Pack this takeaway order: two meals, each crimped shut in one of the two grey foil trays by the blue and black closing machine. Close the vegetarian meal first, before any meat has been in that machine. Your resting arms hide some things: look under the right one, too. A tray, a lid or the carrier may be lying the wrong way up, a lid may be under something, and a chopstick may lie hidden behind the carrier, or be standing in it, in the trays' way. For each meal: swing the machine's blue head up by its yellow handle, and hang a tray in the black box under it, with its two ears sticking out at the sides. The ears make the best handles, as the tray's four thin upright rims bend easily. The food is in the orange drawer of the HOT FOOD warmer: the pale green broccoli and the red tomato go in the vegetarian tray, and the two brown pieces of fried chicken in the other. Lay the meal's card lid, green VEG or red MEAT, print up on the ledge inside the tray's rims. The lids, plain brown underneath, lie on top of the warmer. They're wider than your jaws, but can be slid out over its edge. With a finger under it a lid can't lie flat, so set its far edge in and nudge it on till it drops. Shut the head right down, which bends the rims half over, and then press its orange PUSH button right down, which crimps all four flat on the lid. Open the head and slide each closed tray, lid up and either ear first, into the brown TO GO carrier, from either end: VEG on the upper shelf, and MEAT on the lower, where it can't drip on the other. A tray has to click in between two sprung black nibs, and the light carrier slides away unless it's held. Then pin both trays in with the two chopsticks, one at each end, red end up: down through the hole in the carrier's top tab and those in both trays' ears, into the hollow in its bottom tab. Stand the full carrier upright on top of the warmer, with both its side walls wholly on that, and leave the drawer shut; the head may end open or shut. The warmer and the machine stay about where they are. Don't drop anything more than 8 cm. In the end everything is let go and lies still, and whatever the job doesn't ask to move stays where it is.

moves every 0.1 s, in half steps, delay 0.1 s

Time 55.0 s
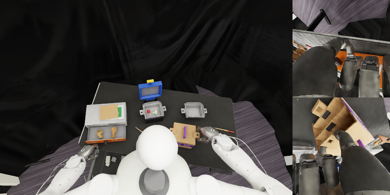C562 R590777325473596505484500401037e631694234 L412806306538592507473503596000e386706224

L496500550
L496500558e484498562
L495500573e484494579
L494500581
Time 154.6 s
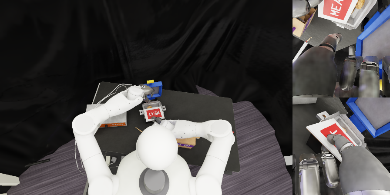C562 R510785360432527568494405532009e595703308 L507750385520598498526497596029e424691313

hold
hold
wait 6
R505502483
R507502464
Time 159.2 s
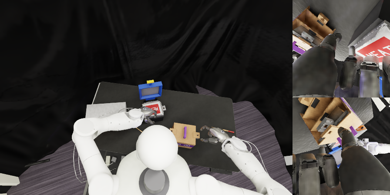C562 R595772325441580510485501401055e631694231 L513781357535593486528504596032e418703310

L486422513509498492500
L479418535512500491500e474460481
L468414562516500488500e476464483
L460412584518500486500
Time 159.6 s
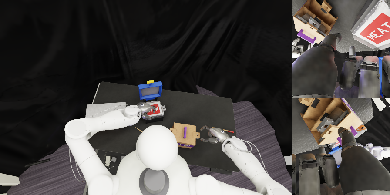C562 R595771325441580510485501401055e631694231 L510764362540591493528495596032e412697307

L456412591518498486500
L458416591518498488500
L458418594518500488500
L461418596516500488500
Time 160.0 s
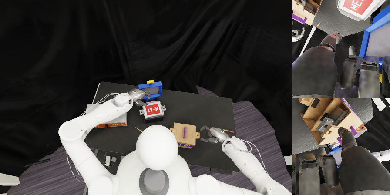C562 R595771325441580510484501401055e631694231 L500746381549587505525480595032e410693305

L467426595516500488500
L473434594516500487500
L492464577514500489500
L509492562512500491500
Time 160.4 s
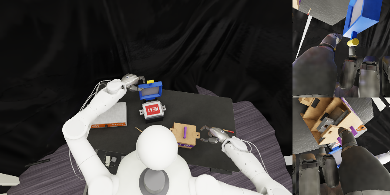C562 R595771325441580510484501401055e631694231 L493731402557581515522467592032e415693308

L520514539507502494500
L527526521505502497500
L518516508
L506504501
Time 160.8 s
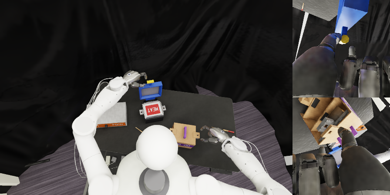C562 R595771325441580510484501401055e631694231 L497734410560578519522461590032e422697313

hold
hold
L511512504
L522526506
L522528499
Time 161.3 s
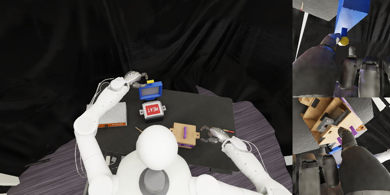C562 R595771325441580510484501401055e631694231 L500736410560577519522461589032e423698313

L519522492
L514510477
L509500463
L507496443
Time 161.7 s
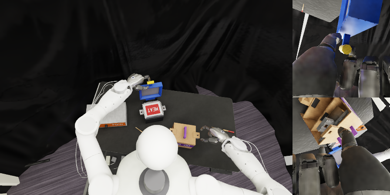C562 R595771325441580510484501401055e631694231 L503739407560578519522461589032e422698313

L511498424
L512508412
L513514405
L513526407
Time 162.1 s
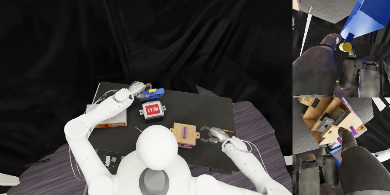C562 R595771325441580510484501401055e631694231 L506740389560578519522461589032e413696307

L514536409
L514548411
L513556418
L513566424
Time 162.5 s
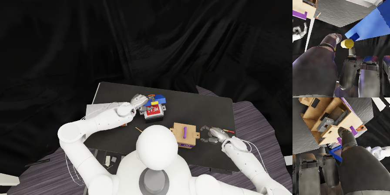C562 R595771325441580510484501401055e631694231 L509748370560578520522461589032e406698302

L512574428
L509582437
L509588445
L507578458
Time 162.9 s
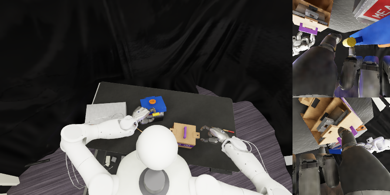C562 R595771325441580510484501401055e631694231 L512764356560577520522460589032e406704302

L506566470
L504552481
L503544485
L502536489
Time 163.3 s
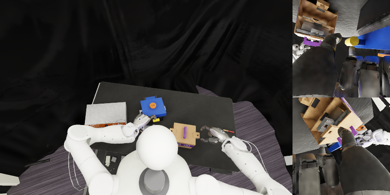C562 R595771325441580510484501401055e631694231 L513777350560577520522461589032e409710304

L500532492
L501526494
L501522496
L502512498
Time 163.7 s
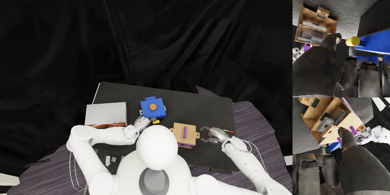C562 R595771325441580510484501401055e631694231 L513783349560577520521460589032e410714304

L499506496e497510495
L497488496498500500466e488502490
L498470498498500500466
L498448511496498503492
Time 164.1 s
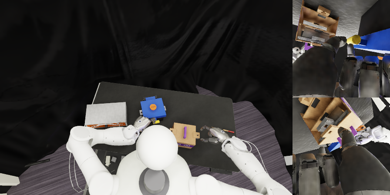C562 R595771325441580510484501401055e631694231 L513780348560577519522461589000e409713304

L500432518495498503500
L501442545491498506500
L502458567489498508500
L504464589486496511500
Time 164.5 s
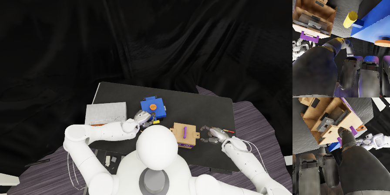C562 R595771325441580510484501401055e631694231 L513769357556581515521468592000e410706305

L506468607482496514500
L507482591486498511500
L506496566489498508500
L504528540491498506500
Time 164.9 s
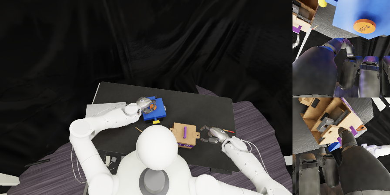C562 R595771325441580510484501401055e631694231 L514765375549587509521479595000e416703310

L504550522493500504500
L502554508
L502542502
L502522500
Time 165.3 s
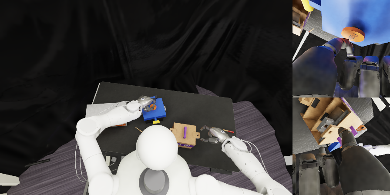C562 R595771325441580510484501401055e631694231 L514774380547588505521483596000e422706312

L500506498
hold
hold
L500508500
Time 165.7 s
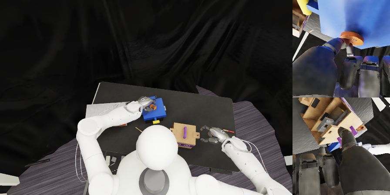C562 R595771325441580510484501401055e631694231 L514775380547588505521483596000e422707313

L500512500
L500514500
L500510498
L500510498
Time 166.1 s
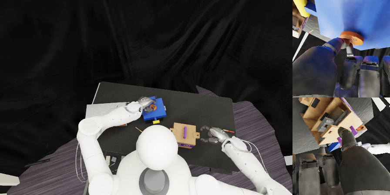C562 R595771325441580510484501401055e631694231 L514777380548588505521483596000e423708313

L500512498
L500510498
L500508498
L500510498
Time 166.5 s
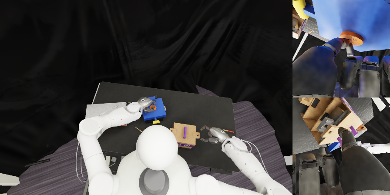C562 R595771325441580510484501401055e631694231 L514778380548588505521483596000e423709313

L500508498
L500510498
L498514498
L497516496
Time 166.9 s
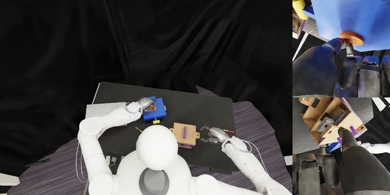C562 R595771325441580510484501401055e631694231 L515778380548587506521482596000e423709313

L500500500500500500500
L500500500
L498500500
L500496498
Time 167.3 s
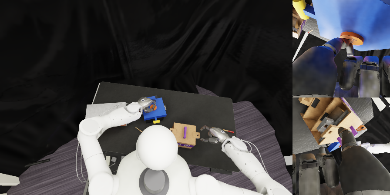C562 R595771325441580510484501401055e631694231 L515778380549587506521482596000e423709313

hold
hold
hold
L500480500
L500460500
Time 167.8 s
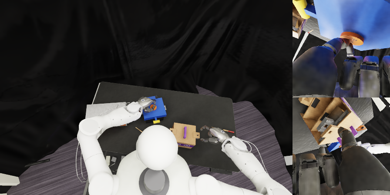C562 R595771325441580510484501401055e631694231 L515776380548587506521482596000e423708313

L498446498495496497535
L497440496490490492535
L490448482480480484523
L485460466473474479500
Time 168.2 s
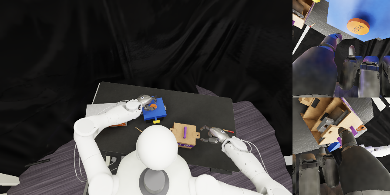C562 R595771325441580510484501401055e631694231 L514764378554584502513489599032e417704310

L477480450468468474500
L473494438463462469500
L467510431459460468500
L466516427459460468500e452510457
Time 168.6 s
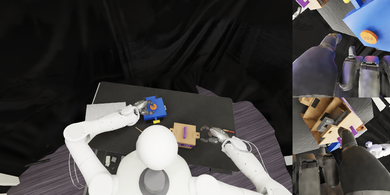C562 R595771325441580510484501401055e631694231 L510762367569573498490513599032e408706303

L469522429459458468500e459508460
L470522435461458467500
L474528442459460468500
L477532450458462466500
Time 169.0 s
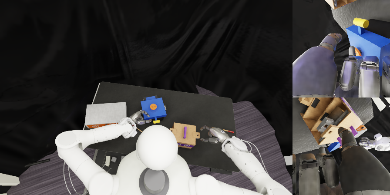C562 R595771325441580510484501401055e631694231 L504767351585553502469547583032e399710294

L484536462458464464500e484526471
L486538474458464464500e491528477
L498542488460464465500
L506546499460464463500
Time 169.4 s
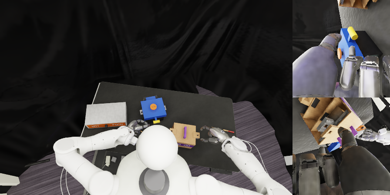C562 R595771325441580510484501401055e631694231 L501775344594531513467578553032e396718288

L522542510462468465500
L536538517465470469500
L551526520473478477500
L559516520483486485500
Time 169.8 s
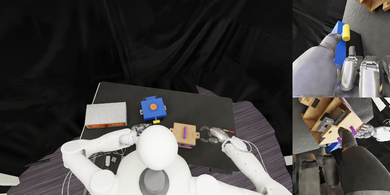C562 R595771325441580510484501401055e631694231 L508784347594512531481596520032e402730289

L557508519492494493500
L550504516
L529484510498498498500
L509468504495496497500
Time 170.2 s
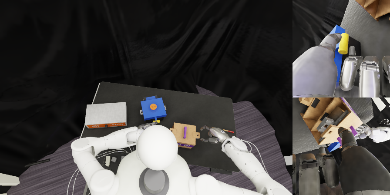C562 R595771325441580510484501401055e631694231 L517784350594511533483597516032e409735293

L499458506492494493500
L498452509492492491500
L495434515487488488500
L494420522485484485500e491476508
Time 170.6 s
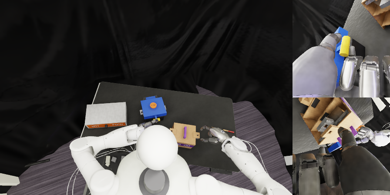C562 R595771325441580510484501401055e631694231 L517775351592508538488599509032e409734294

L491410537482482483500e495472513
L489402547480480484500
L487406556480480482500
L486414562480482482500
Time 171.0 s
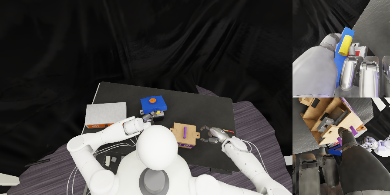C562 R595771325441580510484501401055e631694231 L516756359587503549500600493032e408729296

L483422573480480482500e505440534
L480424580482480481500
L479434586482480481500
L480444590480480482500e523454532
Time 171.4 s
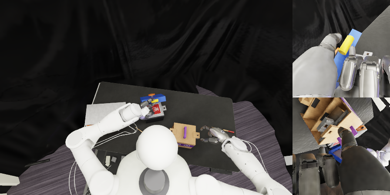C562 R595771325441580510484501401055e631694231 L511738378578500563519595477032e411719303

L479456596480482482500e529454533
L480462600480482482500
L481476596480482482500
L481486594480482482500
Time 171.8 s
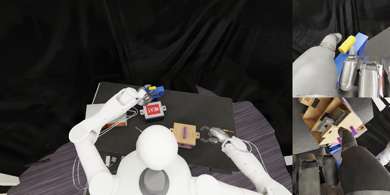C562 R595771325441580510484501401055e631694231 L507731396569501572533588467032e417712309

L487494566485488487500e534460524
L494496538491492494500e520458516
L486494503
L483496469
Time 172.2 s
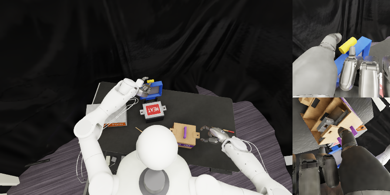C562 R595771325441580510484501401055e631694231 L504730408563503577543582462032e422707312

L467500458505504503523
L460502455509508506523e442468467
L456514454521516520512e441454463
L453520451531526532500
